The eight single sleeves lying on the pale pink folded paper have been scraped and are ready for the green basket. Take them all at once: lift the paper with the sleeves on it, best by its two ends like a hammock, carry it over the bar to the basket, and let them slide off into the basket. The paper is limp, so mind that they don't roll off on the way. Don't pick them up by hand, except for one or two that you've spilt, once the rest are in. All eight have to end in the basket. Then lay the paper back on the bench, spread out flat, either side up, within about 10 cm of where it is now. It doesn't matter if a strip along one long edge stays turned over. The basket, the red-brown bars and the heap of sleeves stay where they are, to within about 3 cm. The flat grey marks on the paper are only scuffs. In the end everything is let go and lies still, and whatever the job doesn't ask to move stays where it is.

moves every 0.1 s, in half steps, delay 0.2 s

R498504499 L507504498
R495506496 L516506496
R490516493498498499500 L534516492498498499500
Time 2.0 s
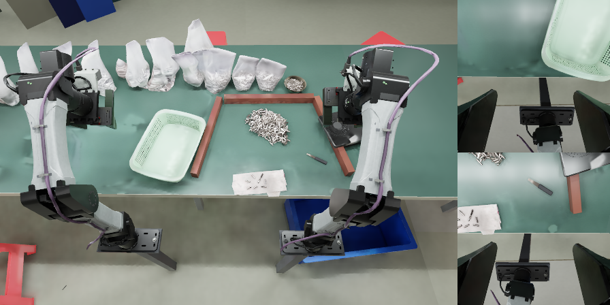C560 R578661364500587549600501498087 L399664367500590543600500499087

R486522490496498499500 L552520487
R480526483496498499491 L569522479498496499491
R474524482501498498491 L575518475502492501491
R477518480501500498494 L561514477504490501494
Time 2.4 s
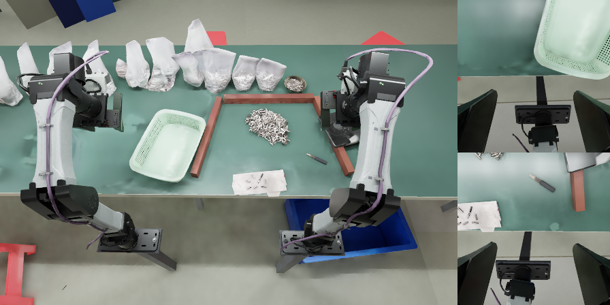C560 R577665363498589545600502499086 L405668366502592539600499497086

R480518483501502498493 L561518479502488501493
R481520486501502498493 L560520481501486502494
R481528482 L572524478501488502500
R486518485501504496500 L551516482502488501500
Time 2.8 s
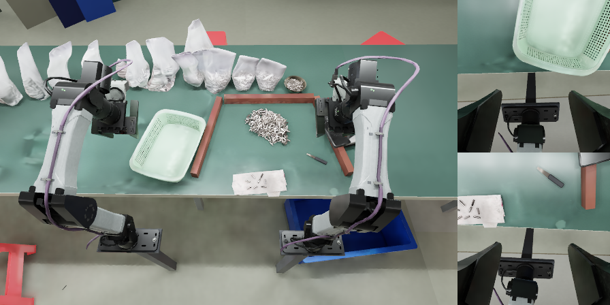C560 R573670360496590543600503502074 L417672363502593537600499496075

R486516485501504496493 L547516483504486501493
R485518487501504496493 L551516482504484501493
R481528482499502498500 L568524477502488501500
R486520483 L551516482502488501500
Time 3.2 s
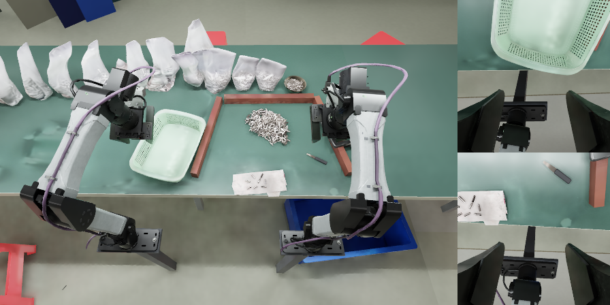C560 R569675358496591541600503503068 L428677361501594535600500498069

R486518485501504496494 L548520485502486501493
R484520485499504496494 L552526487499486502493
R481528482 L570536482497490503500
R488520484499504498500 L552532487495490503500
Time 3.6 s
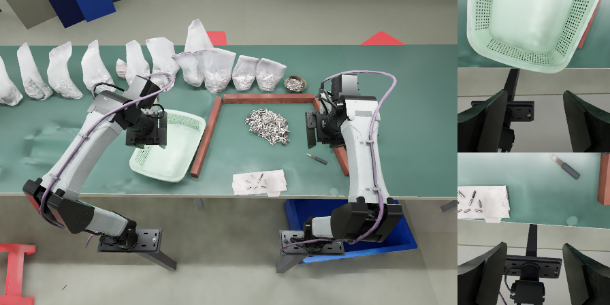C560 R566679356495592538600503504062 L438680357501594535600499499062

R488520484499504498493 L552534489497488503494
R486522485499504496493 L554534487497486503494
R481530482499502496500 L570540482497490503500
R486522483 L553534485497490503500
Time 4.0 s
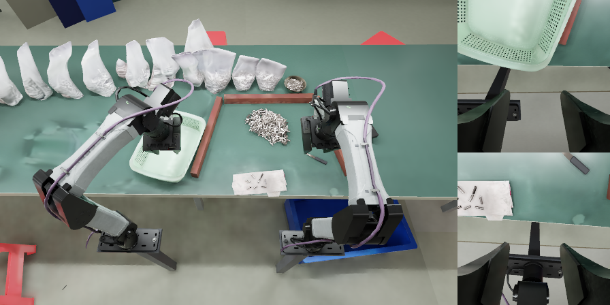C560 R563684354495593535600503505056 L449684355501594533600499501056

R490520486501504498493 L550532488497488503493
R488522486499504498493 L554532487497488503493
R482530482 L570538482496490505500
R486522483 L556528488497492503500
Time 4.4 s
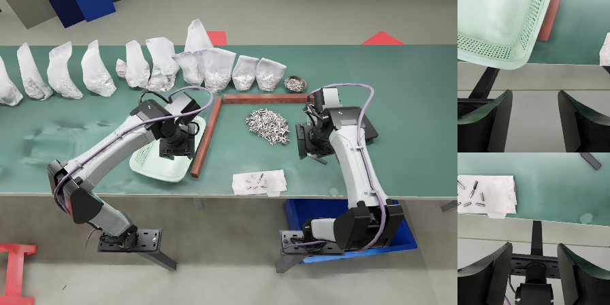C560 R560689352495594533600503507050 L459689352501595531600499502050

R486520483499504496494 L557520492499490502493
R486522483499504496494 L562514494502490499493
R483530480 L577518488502492499500
R491524483499504498500 L560518489502494501500
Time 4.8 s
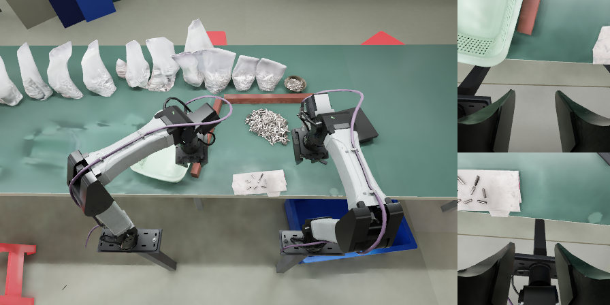C560 R557693350495595530600503508044 L469695349498596526600501504044

R490524486499504498494 L557520490500492500495
R487526488499504498494 L561522493500490500495
R482534484 L572526489500492500500
R484544485497504497500 L575542487499494502500
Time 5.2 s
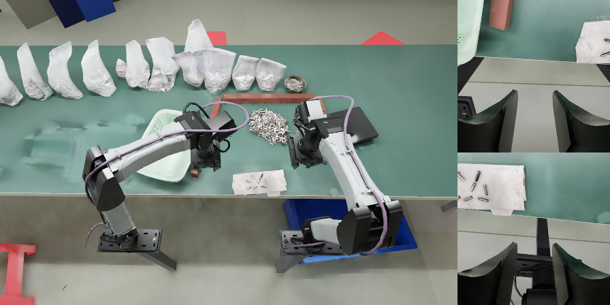C560 R554698348494596527600503509038 L479700347498597525600500505038

R485550489 L571550488498494501500
R489542495501504496500 L554540494500494500500
R491546501501504496494 L547542498500494500494
R491546508503504497494 L540540498501494498494
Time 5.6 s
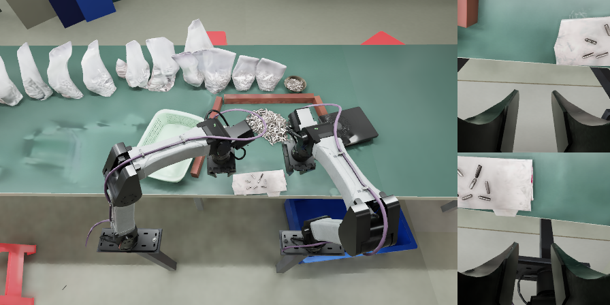C560 R550706345494597524599504510037 L490707345498597524600501506037

R494550506 L538542499
R496550507 L530542499
R497542510501504496500 L519538500
R499536510501504496500 L511536497
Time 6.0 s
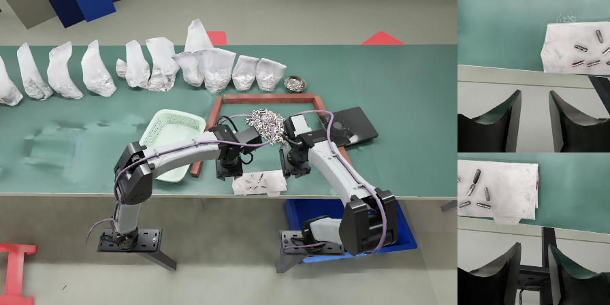C560 R548713345494597524599504510031 L496714345498597524600500509031

R500530508 L504536495
R501524502499504496500 L497536491498500508500
R502522501499504496500 L495536490495500509500
R502524499497504495500 L495534490495500509500
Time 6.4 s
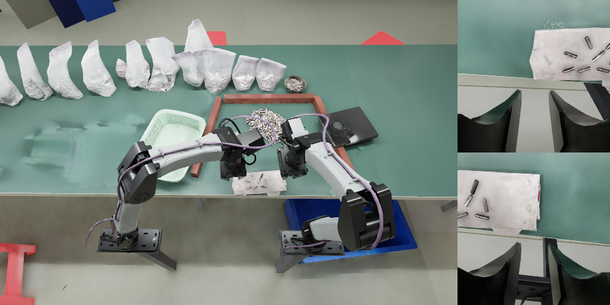C560 R548717347493597525599504510031 L499717347501597525600497509031

R503526497497502495500 L495536490496500507500
R503528497496502493500 L493536489496500507500
R504520495498502493500 L491530489496500507500
R506514495497502495500 L493524489496500507500
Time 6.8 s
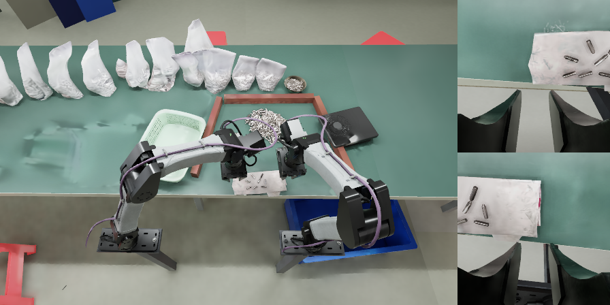C560 R547720348493596526599504509031 L500720347500597525600497509031

R506510494497504495500 L491520487495500509500
R506508494497504495500 L490520486495500509500
R507508492495504494500 L490518486495500509500
R509508490495504494500 L490516486496500507500
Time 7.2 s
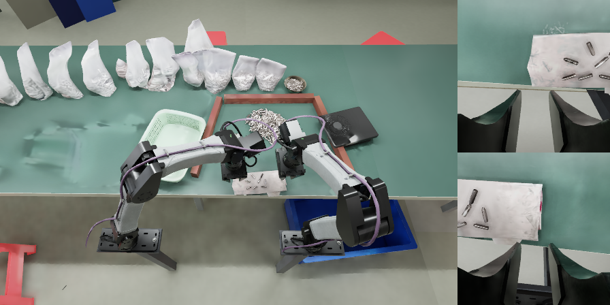C560 R547721349493596526599504510031 L500721347501597525600497509031

R507508490495504494500 L491514489498500508500
R505506491 L493510489498500506500
R504504493 L494506494
R502502494 L492504498
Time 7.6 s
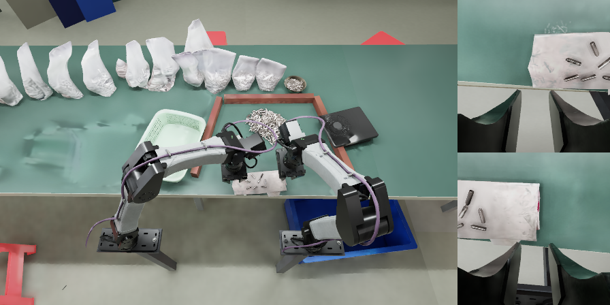C560 R547722348495597526600503508031 L500723346499597524600499509031

R502502494 L492502500
R502500494 L492502500
L492500500
L492500500
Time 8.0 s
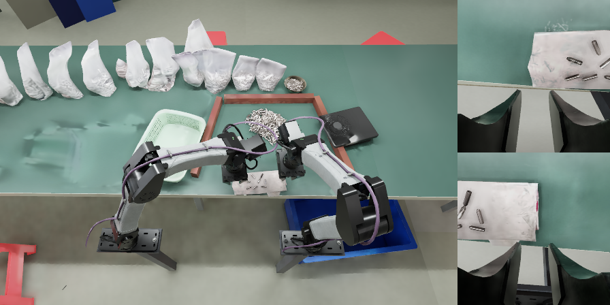C560 R548722348496597525600502508031 L500723346499597524600499509031

L494500500
L494498500
L496498501
hold
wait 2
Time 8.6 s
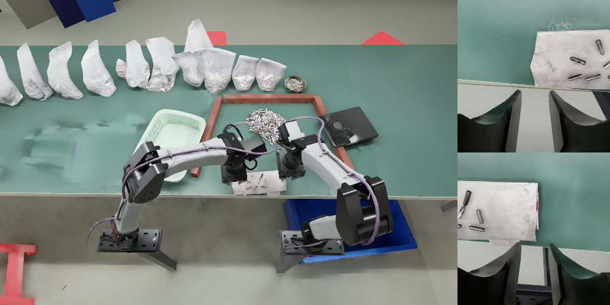C560 R548722348496597525600502508031 L499723345498597523600500509031

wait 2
R499510502 L503508505
R497520503 L504518507
R496528505 L505526510
R495532511 L509534511
R492520519508500502500 L513526512
R490516524510500503500 L519522514502502494500
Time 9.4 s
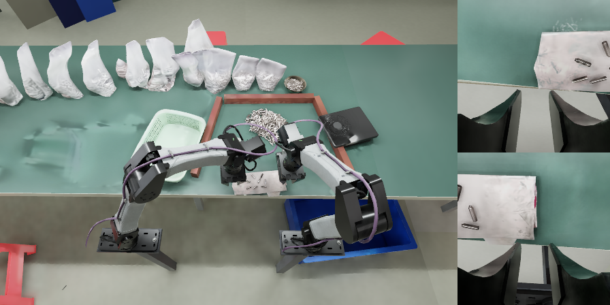C560 R548725346498598521600501508031 L498725345495597523600503509031

R490514526511500504500 L521520515502502492500
R490516526510500503500 L521520515502502492500
R490518524510500503500 L521522515502502492500
R490518524510500503500 L519524514502502492500
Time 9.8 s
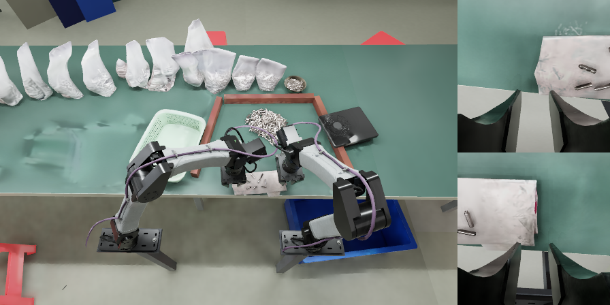C560 R548728346498598521600501508031 L498728345494597522600504509031

R492514525510500503500 L519520514502502492500
R492510525508500502500 L517516513502502492500
R492508525508500502500 L519514514502502492500
R493506523508500502500 L517510513502502492500
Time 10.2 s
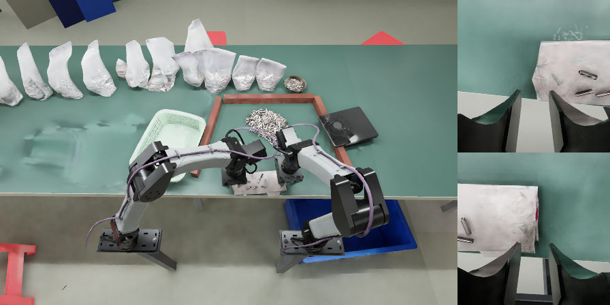C560 R548731346498598521600501508031 L499731345495597522600503509031

R494502521510500503500 L515510513502502494500
R494502519510500503500 L513508512502502494500
R494502519508500502500 L513508512502502494500
R494500519508500502500 L513506512502502494500
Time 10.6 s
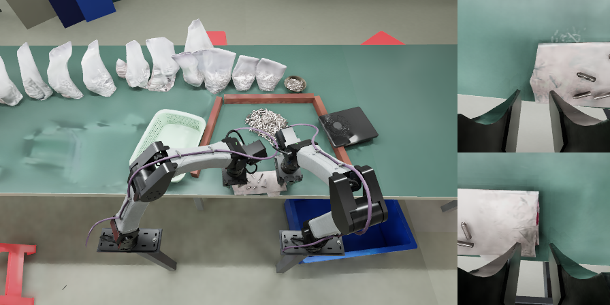C560 R548731347497598521600501508031 L499732345495597523600503509031

R495500517508500502500 L513506512502502494500
R496498511 L512506510
R498500508 L508502509
L507500504
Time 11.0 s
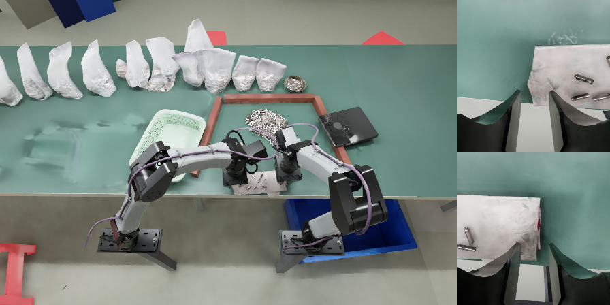C560 R547732349497597524600501508031 L500732346496597523600502509031

L504498501
hold
hold
hold
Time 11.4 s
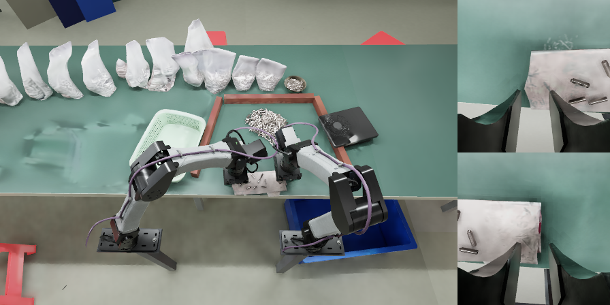C560 R547732350496597525600502508031 L501733347497597524600501508031

hold
hold
R499502498 L502500499
L502502499
R499502498498500499490 L502502499501500498490
R500502500500502500490 L502502499501500498490
R500500500500502500494 L501502498500500500494
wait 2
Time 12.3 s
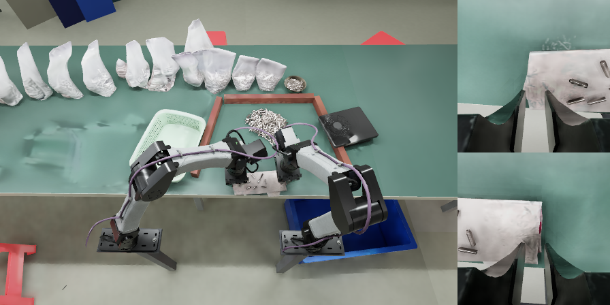C560 R547732349496597525600502508022 L501733347498597524600500508022

hold
R500500500500500500493 L499500498500500500493
R500500500500500500493 L499502498500500500493
R500500500500500500495 L499502498500500500495
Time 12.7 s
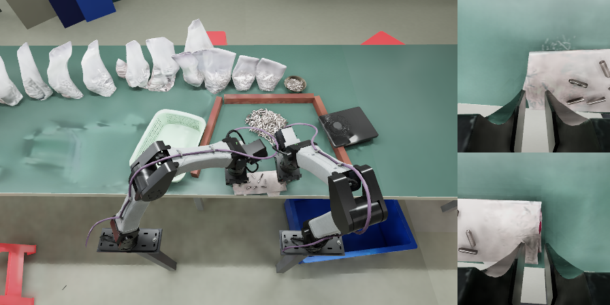C560 R547732349497597525600502508019 L501733347498597524600500508019

hold
hold
hold
R500500500500500500495
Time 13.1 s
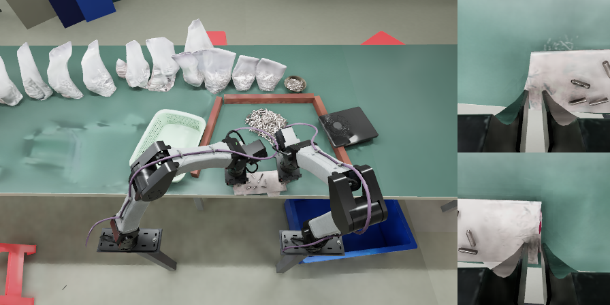C560 R547732349497597525600502508015 L501733347497597524600501508015

R500500500500500500495
hold
hold
hold
hold
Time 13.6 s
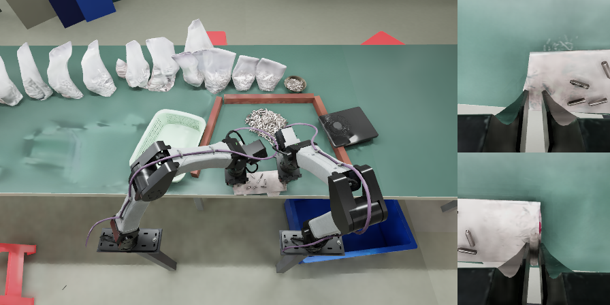C560 R547732349497597525600502508010 L501733347497597524600501508015

L500498500500498500494
L500496500500498500494
hold
hold
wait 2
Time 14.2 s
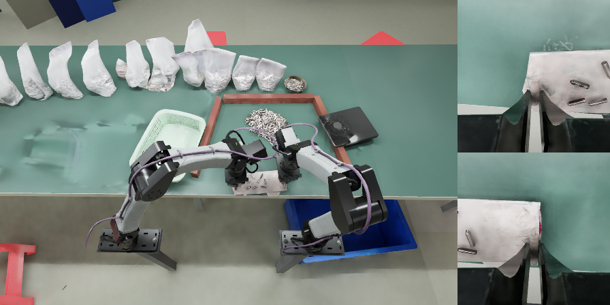C560 R547732349497597525600502508010 L501733347497597524600501508009

R500500500500500500490 L500498500500500500492
R500500500500500500490 L500498500500500500492
R500500500500500500493 L500498500500500500493
R500500500500500500493 L500498500500500500493
R500500500500500500493 L500498500500500500493
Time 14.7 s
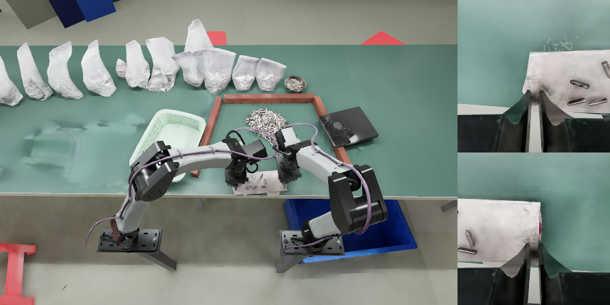C560 R547732349497597525600502508008 L501733347497597524600501508009

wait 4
R498498499 L500498500
R498496499 L501496502
R496492499 L503492503
R496488499 L506486502
R494480498499500502493 L510478503501500496493
R492472500501500504493 L511474504
R487462502501500509493 L513468504501500490493
R483452501500500513493 L518460503502500486493
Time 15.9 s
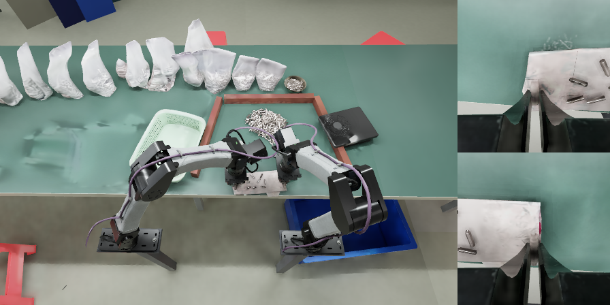C560 R547732349497597525600501507008 L501732347497597524600501508009

R482442503500500519493 L520450504502500480493
R481438500499500525493 L522440505504500474493
R484434499499498531493 L520428504506500468493
R487432500498498535493 L515430507504500466493
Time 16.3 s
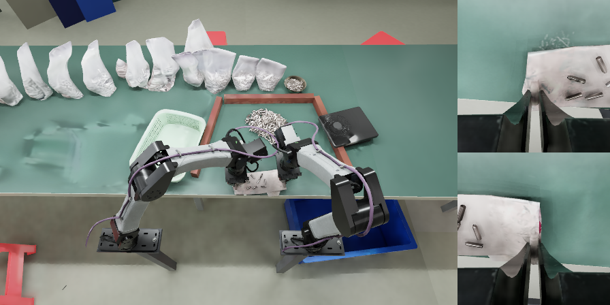C560 R546728349495597525600503507008 L502730347499597523600499508009

R490428499498496535493 L509434505504500466493
R487424500500494535493 L508438507502500465493
R486426498500492534493 L511442505504502468493
R487430496501492532493 L513446504504502468493
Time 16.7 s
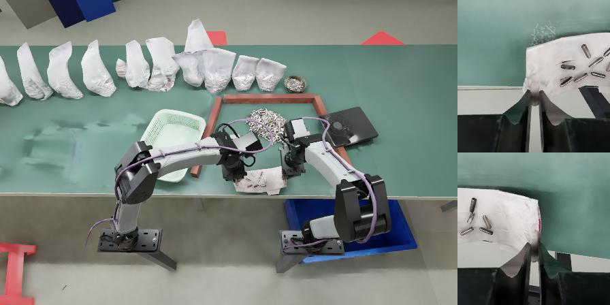C560 R546722350484596524599516504008 L502721347510596525599487509009

R487446496501494523493 L515460505503502476493
R487458496501494517493 L513474504503504482493
R488466498502494513493 L513484506502504486493
R489468501505494512493 L511486505504502489493
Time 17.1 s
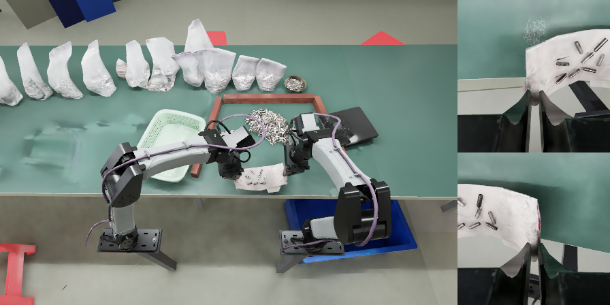C560 R545716349474594522597526504008 L502715347520595525597477510009

R491470501505496510493 L510486507504502489493
R493470502505496510493 L510484507504502489493
R493474502506496508493 L508484509503502490493
R496484501503498505493 L506486506504502493493
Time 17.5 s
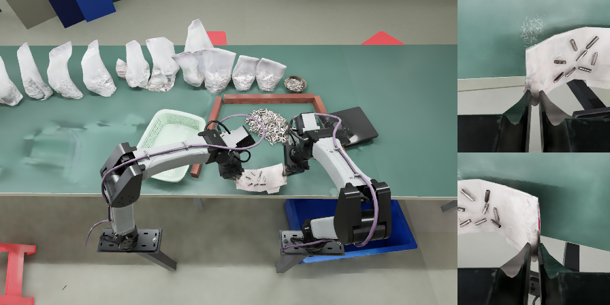C560 R545715349472593522596528505008 L502715347522594525596475510009

R496494499 L505492504
hold
hold
hold
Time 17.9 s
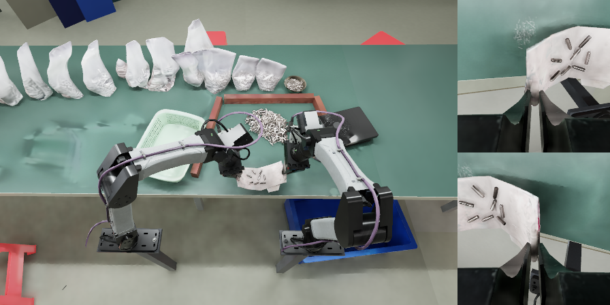C560 R544712349469592523595530507008 L503713348526593526595471509009

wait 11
R498500501 L496500501
R493498502 L491498503
R484492505 L481492507499502502493
R475488507500504500493 L472484510
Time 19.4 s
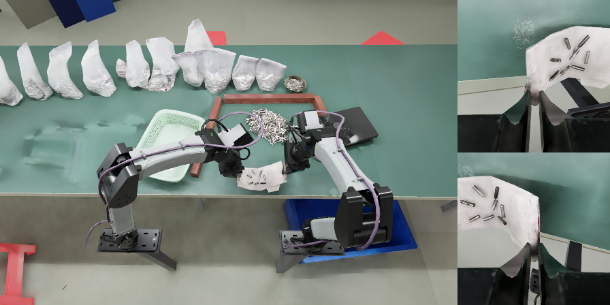C560 R544711350469592524595531507008 L504713348526593526595471509009

R462482509 L457474518500504500493
R455478511498508499493 L445464521500506500493
R445472515497512497493 L432454525498508499493
R438468517497514497493 L423450525498512501493
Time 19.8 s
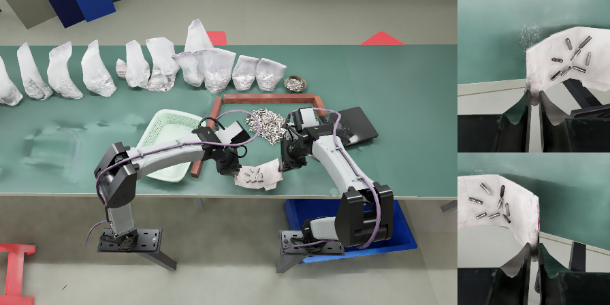C560 R539708351467591524594532508008 L500712350526593526595471508009

R433468515495516494493 L413454524497512503493
R433470515495518494493 L410460521496514505493
R451482510495518494493 L428472509496514505493
R453490511495518494493 L426476511496514505493
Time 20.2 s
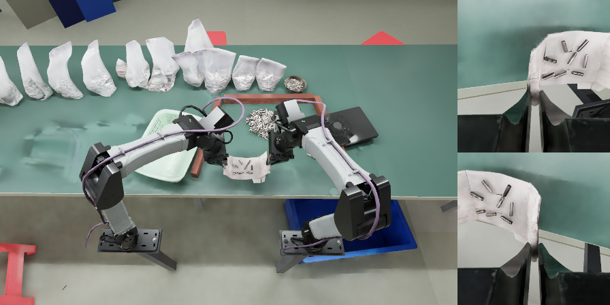C560 R528702355466591526594533507008 L490705356528592527595469505009

R447490511494520494493 L423478512494516505493
R450492512495516494493 L429480512494514505493
R443494514497516495493 L424480515497514503493
R441496515498518493493 L424478515498516501493
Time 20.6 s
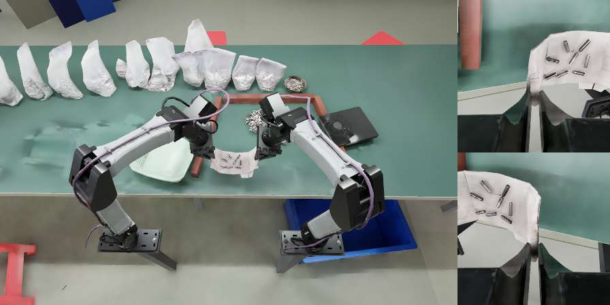C560 R518698357468591526594533501008 L480701361529593525595470501009

R443498514498516493493 L433478515498514501493
R438502517497516495493 L426482517498514501493
R438506517497518495493 L426486517498518501493
R441506515498516493493 L432484517498516499493
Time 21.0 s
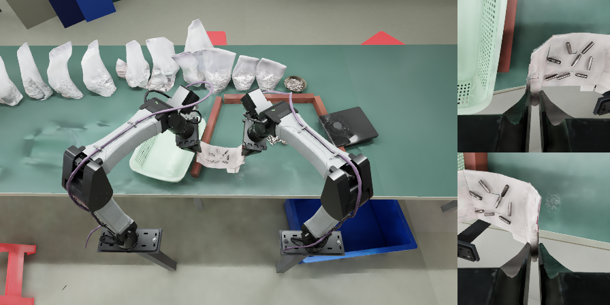C560 R507696360469591527594533496008 L469699365529593523596471497009

R435508516500516494493 L429484520498516499493
R432510517500518494493 L428482522499518498493
R438510517500516494493 L435482522501518498493
R435512520500518494493 L433482528501518496493
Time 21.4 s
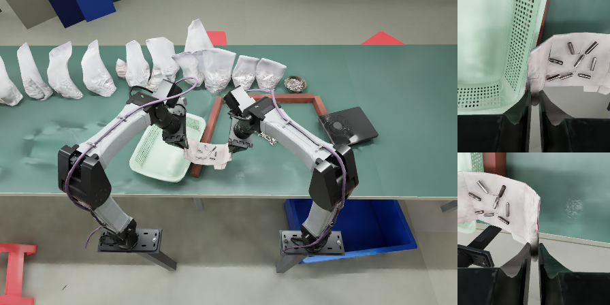C560 R496695363470591528594533491008 L457700370529594521596472493009

R433512519500518494493 L433484528499520498493
R438512517500516494493 L439486527499518498493
R434516517500516494493 L437496529496518499493
R432518517500516492493 L435504528494520498493
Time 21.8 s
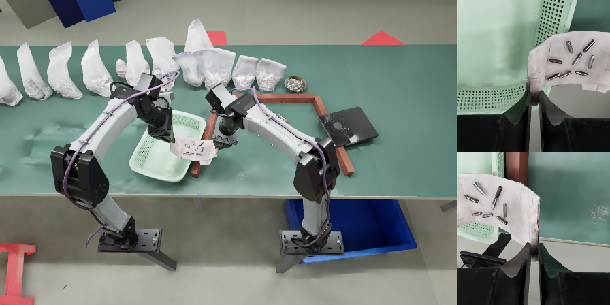C560 R485695367472591529593533486008 L445698375530593522595472488009

R442518514500516492493 L445504523495518496493
R440526513503514490493 L442508524497516495493
R440532513505516489493 L441512524499518496493
R455530511505512491493 L459508519499514496493
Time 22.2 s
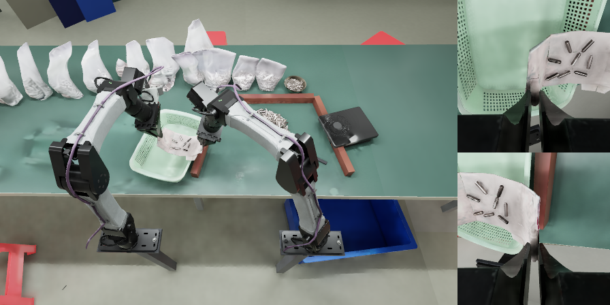C560 R473695370473591531592534481008 L434698380531593521594472482009

R455538511507512490493 L458516521504512495493
R454542515512512489493 L461520519507512492493
R448544520521510487493 L461530519514512490493
R449552516525510487493 L461540519518510489493
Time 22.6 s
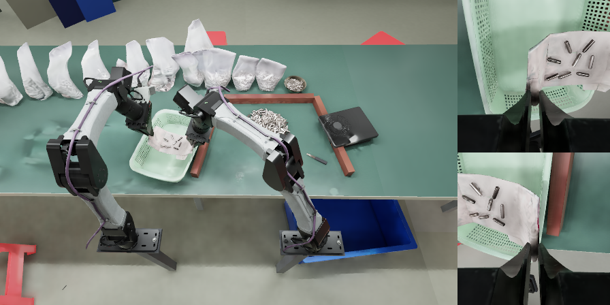C560 R464698372476591534592532478008 L425700383532592521593473477009

R469542513521508487493 L481532515516508490493
R470534522530508490493 L494516521526508489493
R472530529538508493493 L497506524537506488493
R475528526535506494493 L498498520533504489493
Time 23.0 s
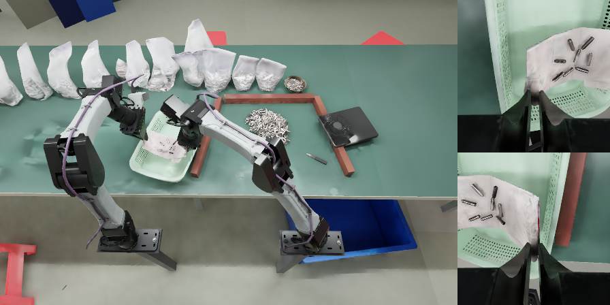C560 R458704371482590539594528479008 L419708384535591523592471474009

R480530519538506491493 L495494522540504487493
R480514525548506494493 L498494527546504485493
R486504525541506496493 L500494521538504486493
R487490521547504496493 L503486526544504486493
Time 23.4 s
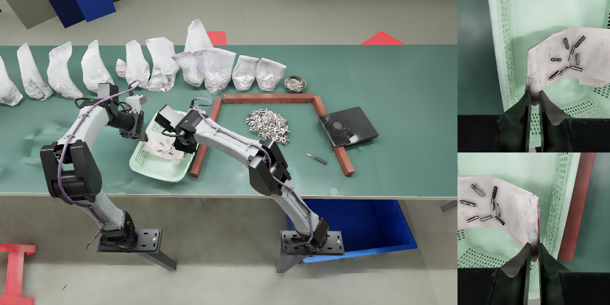C560 R456711372487586550595525482008 L418711384539586534591471470009

R486470525557504499493 L505480533553504485493
R492468520564502495493 L505482525560504483493
R490462518569502494493 L502474528564502482493
R487452521573502495493 L503466537568504481493
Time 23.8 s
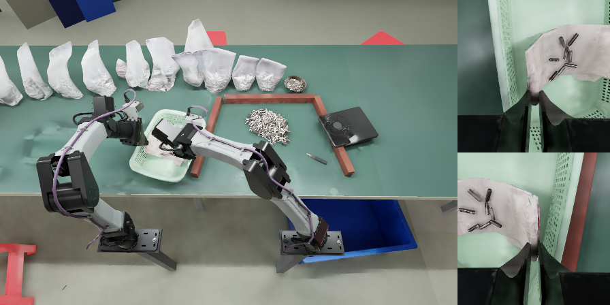C560 R456717373493578562597521485008 L418714382543577547589471465009

R490444526574502497493 L505460539570504482493
R495442524572504497493 L504454541570504482493
R499442523571504494493 L503446539570504482493
R502444520566506495493 L501438538566504483493
